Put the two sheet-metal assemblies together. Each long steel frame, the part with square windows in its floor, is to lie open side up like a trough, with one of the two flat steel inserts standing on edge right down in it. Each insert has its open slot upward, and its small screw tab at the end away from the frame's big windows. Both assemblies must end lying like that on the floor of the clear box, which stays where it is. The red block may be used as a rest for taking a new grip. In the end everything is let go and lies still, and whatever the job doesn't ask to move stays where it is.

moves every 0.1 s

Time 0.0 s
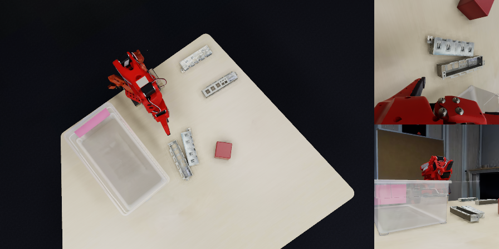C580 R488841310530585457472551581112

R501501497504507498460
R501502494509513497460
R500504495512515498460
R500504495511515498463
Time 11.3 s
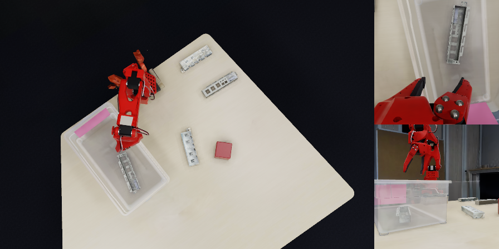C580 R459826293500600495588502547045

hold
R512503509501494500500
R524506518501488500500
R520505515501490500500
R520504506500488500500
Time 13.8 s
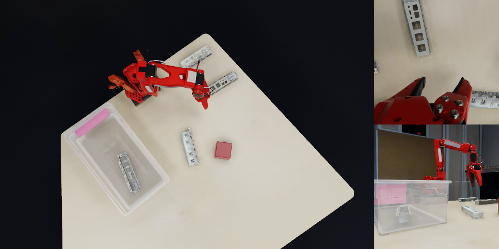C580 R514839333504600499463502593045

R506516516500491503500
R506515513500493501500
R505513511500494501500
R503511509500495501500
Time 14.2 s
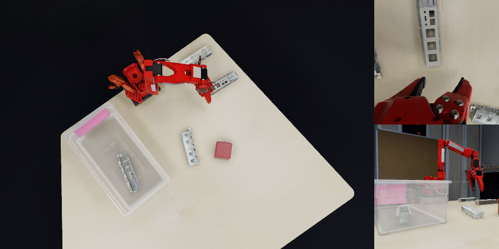C580 R516844338502600500454501589045

R503509508500496501500
R503507506500496501500
R504507505500497500500
R504506505500497500500
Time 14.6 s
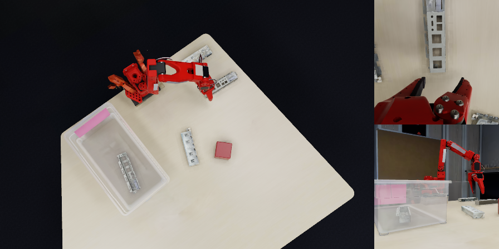C580 R517847341501600500450501587045

R503506505
R504505505500497500500
R503504503
R502502502
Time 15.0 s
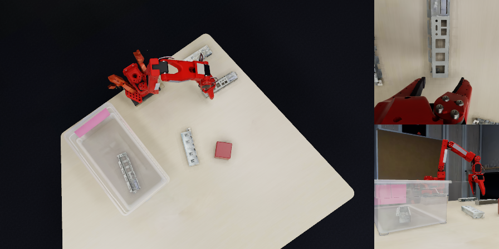C580 R518848342501600500448501585045

R502501501
hold
hold
hold
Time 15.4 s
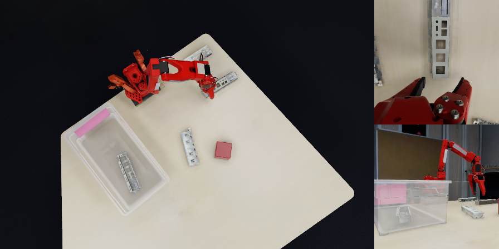C580 R518848342501600500448501585045

hold
hold
hold
R499513499500501501500
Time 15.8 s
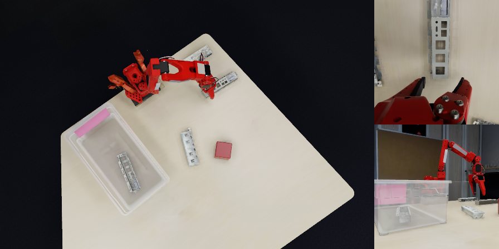C580 R518849342501600500448501585045

R498524498
R495520498
R497511495
R501507493
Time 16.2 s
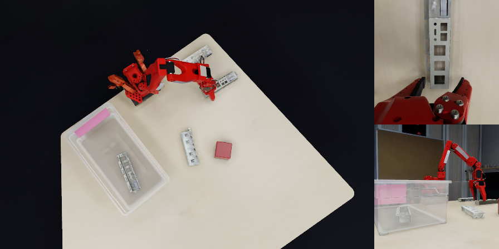C580 R519856342501600500448501586045

R501506493
R502503495
R500502497500499500463
R501500498500499499463
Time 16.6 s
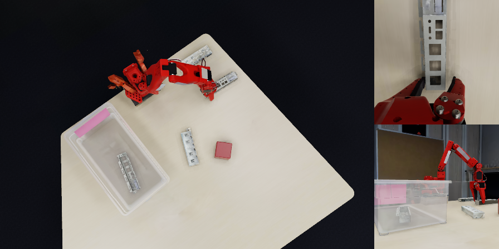C580 R519857341501600500448500586031

R500500499500500500474
R499501498500500500482
R499500498500500500482
R499500499500500500482
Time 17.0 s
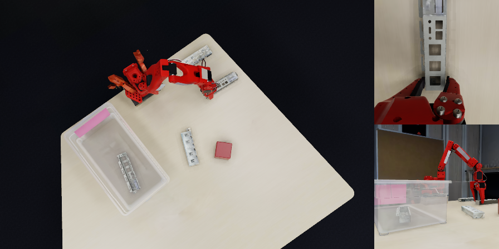C580 R520857341501600500448501586028

R500485500
R500471500
R500478500
R504491500500500497490
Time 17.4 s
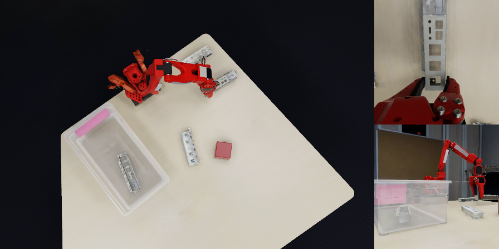C580 R519851340499600500448500586028

R502498500
R502498500
R502498500
R501498500
R502498500
R501498500
hold
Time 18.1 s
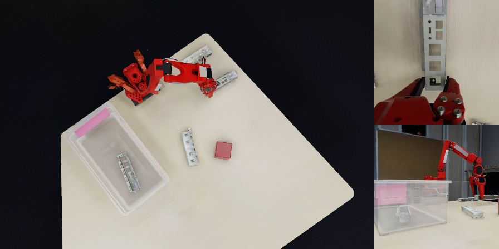C580 R519851341500600500448500586028

hold
hold
hold
R504498491500508500490
R507497481500517501490
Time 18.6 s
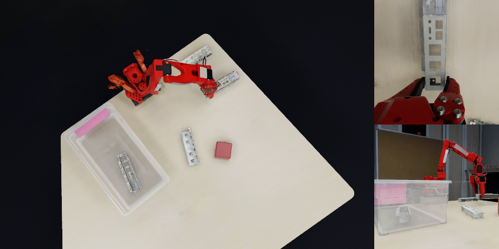C580 R521849338502600500453501588028

R509496476500520500490
R507497475500521500490
R506496475500521500490
R505496475500520500490
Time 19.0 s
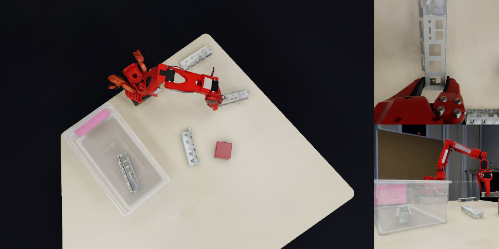C580 R524846328503600499478502598028

R504496474500520500490
R503496474500520500490
R501496474500521499490
R500496475500521499490
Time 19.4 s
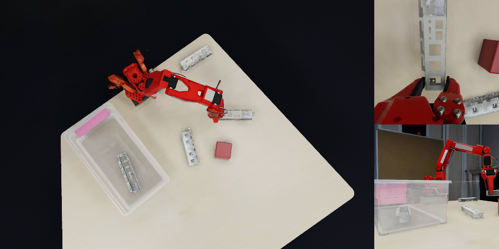C580 R525844318505600498505502600028

R499496475500520500490
R499497475500520500490
R497497475500520499490
R496497475500520499490
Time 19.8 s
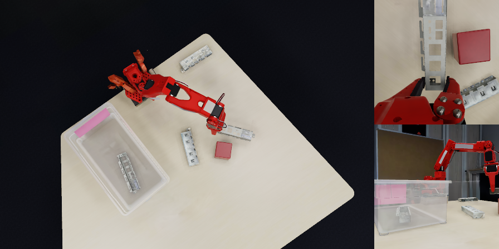C580 R525841307506600497531501595028

R495498475500521499490
R494499475501521499490
R494507481501516501490
R496514486502512502490
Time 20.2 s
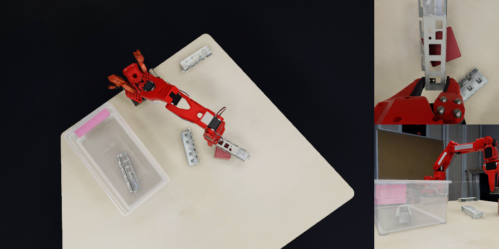C580 R523842298506600495553501585028

R497512493502507502490
R498507498501503501490
R499507500
R499506500501502501519
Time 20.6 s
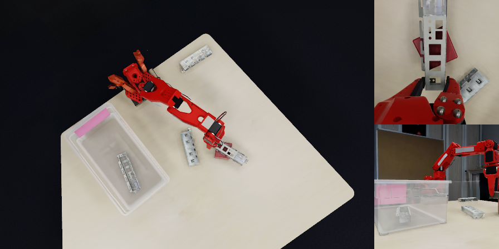C580 R523844297505600497555500583028

R499504501501502501519
R498504501501502501516
R498504501501502501505
R499504500
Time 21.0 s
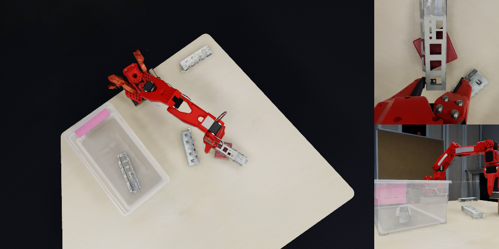C580 R523844297505600496556500583045

R499504501
R499502501
R503500504497500495500
R507499506494499491500
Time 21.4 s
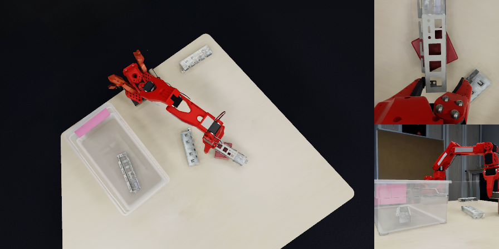C580 R523846297508599494557500582045

R505496506495499493500
R504498504494499490500
R503499501491499486500
R502498502490499485500
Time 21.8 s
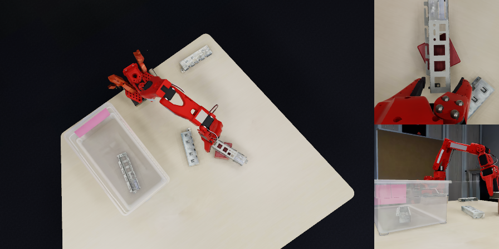C580 R525845298525595483557500582045

R502498502490498485500
R501499501490499485500
R501499501490499485500
R501499500490499485500
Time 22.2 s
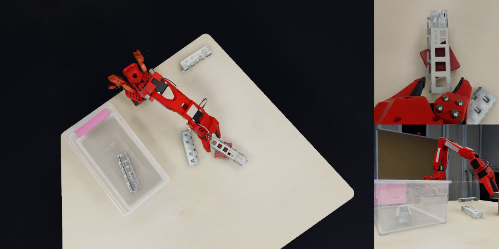C580 R526844297546583469556500583045

R501499500490499485500
R500501500490499486500
R499502500490499487500
R498502501491500487500
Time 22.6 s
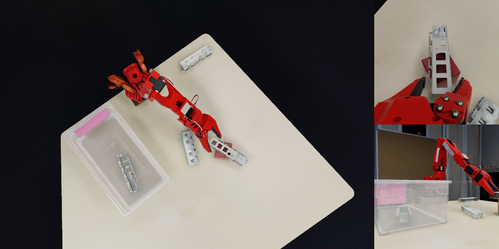C580 R527843297564564457556500583045

R499501500490500486500
R499502499490500486500
R498504500491500487500
R499503500490500487500
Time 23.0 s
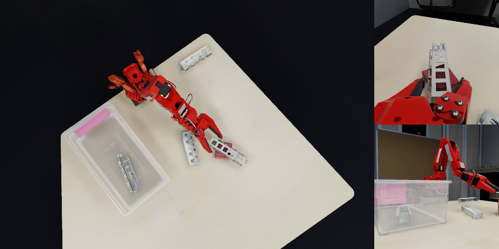C580 R527841296577538448556499583045

R500502499490500487500
R499503500491500487500
R499502499490500487500
R499502497489501487500
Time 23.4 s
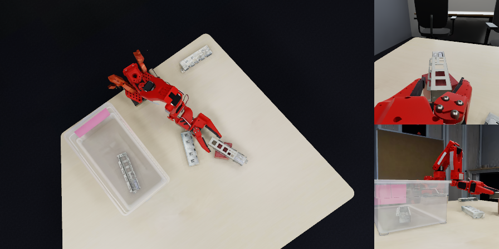C580 R527842296582515444556499583045

R499501496490501487500
R500502498495501494500
hold
hold
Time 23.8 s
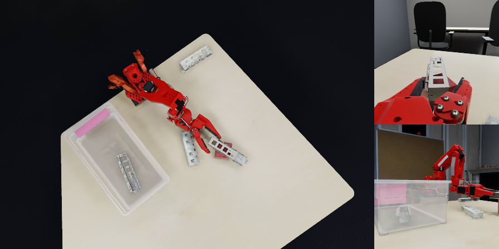C580 R526842296582505443557499582045

hold
hold
hold
hold
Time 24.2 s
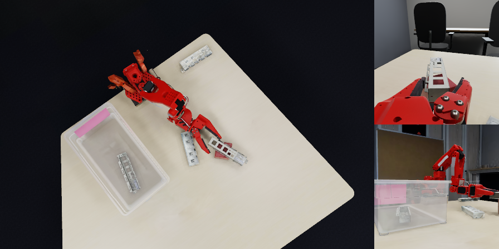C580 R526842296582505443557499582045

hold
R499501497
R498501494500502500500
R498501496500502500463
R499500499500501501463
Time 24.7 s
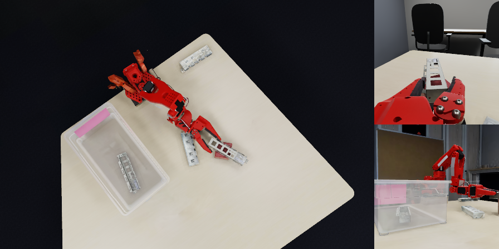C580 R526842294581504441559500581031

R500500500500500501474
R500500500500500500482
R500501500500500501482
R500500500500500501482
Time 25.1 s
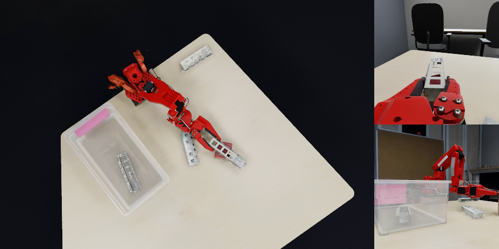C580 R526842294581504441559500581028

R500486500
R499474500
R499479500
R500490500498500497490
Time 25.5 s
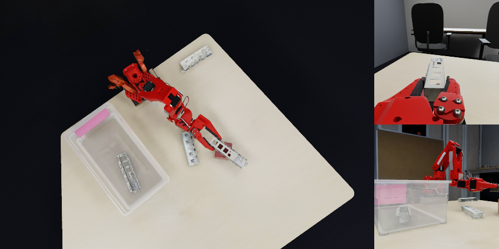C580 R526836294581505441559500581028

hold
hold
hold
R500498500
hold
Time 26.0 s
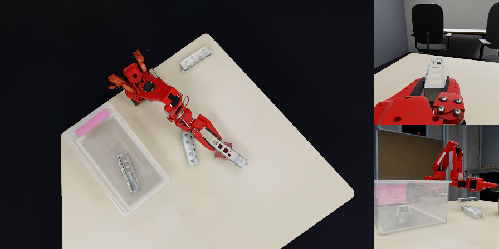C580 R526836294581505441559500581028

hold
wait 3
R500500500482499513490
R500500500465498526490
R500500500459498530490
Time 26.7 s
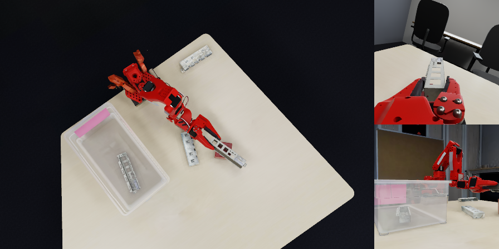C580 R526836294581506441552542575028

R500500500458499530490
R501499499458499529490
R501499498458499529490
R501498498458500530490
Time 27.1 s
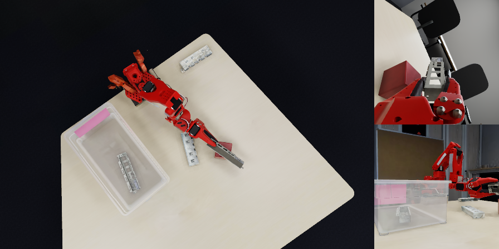C580 R525836295579506439517594531028

R501498498458500530490
R501498499458500530490
R501498499459500530490
R501498498459500530490
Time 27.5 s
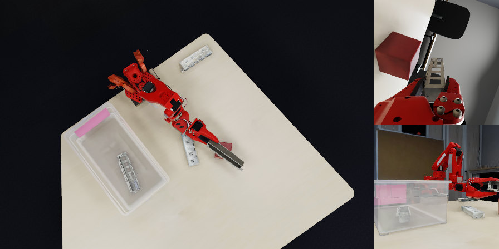C580 R525836295577505437470591471028

R501498498459500531490
R501498498459500531490
R501498499459500532490
R500497499460500532490
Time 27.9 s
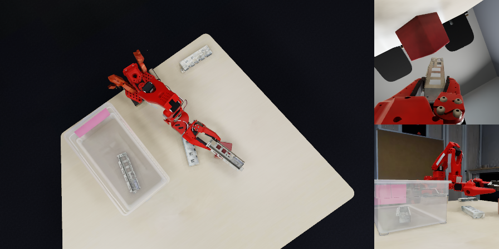C580 R526837294576503435438535429028

R501496499460499532490
R503509502477498518490
R505517505495497505490
R505517505501497502490
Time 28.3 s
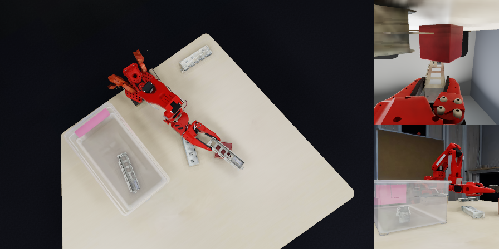C580 R525841295576506435435500424028

R504508503
R504504502500499499490
R503501501500499499519
R503499501499499499519
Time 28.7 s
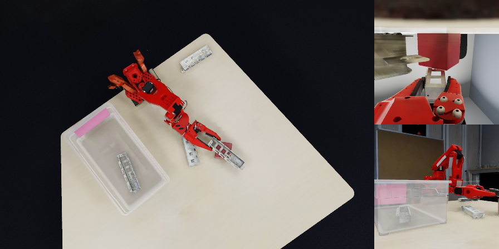C580 R526843295576505436436500424035

R503498501499499499516
R503498501499499499505
R503499501
R503499501
